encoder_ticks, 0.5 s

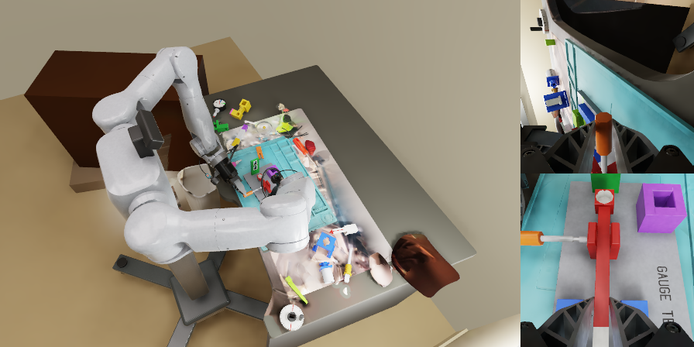R joints 11 -64 -51 -89 70 7 28, 402 -22 46, -2 50 -87, 100 5 1, 12. L joints -7 -52 74 -110 23 12 37, 312 43 39, 28 -83 -49, -4 50 -87, 13. Camera 68 -577 1118, 26 51 -82, 89 -45 0
2170,1322,1473,1041,2840,2123,2372,12,1969,1458,2889,793,2305,2185,2464,13

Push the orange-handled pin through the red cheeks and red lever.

2170,1322,1473,1041,2840,2123,2372,0,1966,1454,2883,809,2300,2166,2466,0
